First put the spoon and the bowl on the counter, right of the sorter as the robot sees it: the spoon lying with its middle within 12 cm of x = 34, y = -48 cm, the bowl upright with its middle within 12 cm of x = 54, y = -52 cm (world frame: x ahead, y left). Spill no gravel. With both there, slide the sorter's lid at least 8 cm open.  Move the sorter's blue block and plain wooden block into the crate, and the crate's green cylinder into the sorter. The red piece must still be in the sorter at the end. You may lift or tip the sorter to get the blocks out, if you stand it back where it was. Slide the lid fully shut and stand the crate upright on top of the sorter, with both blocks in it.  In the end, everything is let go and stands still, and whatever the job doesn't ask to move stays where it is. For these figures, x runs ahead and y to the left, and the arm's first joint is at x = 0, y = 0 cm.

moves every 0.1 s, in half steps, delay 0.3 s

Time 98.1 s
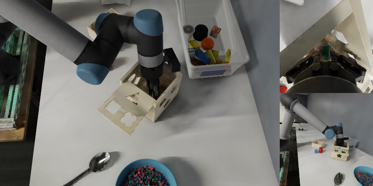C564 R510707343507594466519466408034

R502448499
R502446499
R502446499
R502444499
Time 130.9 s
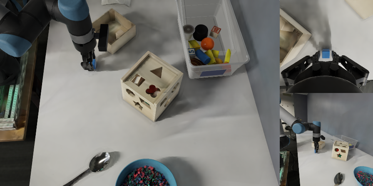C564 R454710382500600500497500400044

R498500501500500500474
R498490501500500500474
R498480501500500500474
R500470500
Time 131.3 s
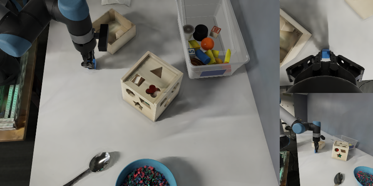C564 R454710382500600500497500400026

R500464500
R500462500
R500460500
R500460500
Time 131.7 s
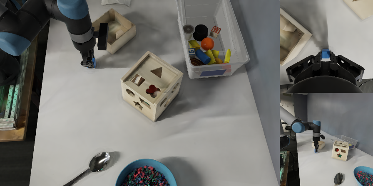C564 R453707382500600500497500400026

R500458500
R500468500
R500478500
R500488500
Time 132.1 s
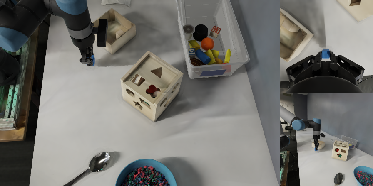C564 R453703382500600500497500400026

R500494500
hold
hold
hold
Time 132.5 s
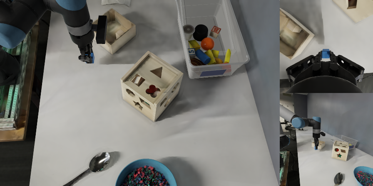C564 R453700382500600500497500400026

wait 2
R503500501500502500490
R508494510500508500490
R516486522500516500490
R524474538500524500490
R533462553500534500490
